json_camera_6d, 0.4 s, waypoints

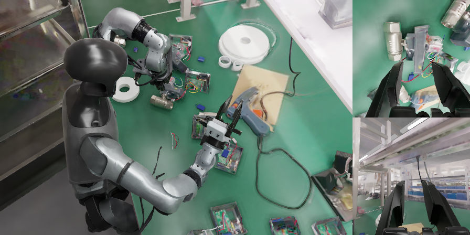R 158 -43 899, 43 -90 -9, 86 43 -27, 23. L -38 -117 1140, 13 27 95, 37 -91 20, 40. Camera 972, 0 -58 -82
{"right": {"position": [0.158, -0.043, 0.899], "rotation": [-0.278, -0.041, -0.960, 0.860, 0.435, -0.268], "gripper": 0.023}, "left": {"position": [-0.038, -0.117, 1.140], "rotation": [-0.918, -0.329, 0.221, 0.373, -0.905, 0.202], "gripper": 0.040}}

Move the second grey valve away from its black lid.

{"right": {"position": [0.158, -0.043, 0.898], "rotation": [-0.277, -0.041, -0.960, 0.859, 0.437, -0.266], "gripper": 0.023}, "left": {"position": [-0.030, -0.109, 1.190], "rotation": [-0.913, -0.335, 0.233, 0.382, -0.902, 0.201], "gripper": 0.040}}
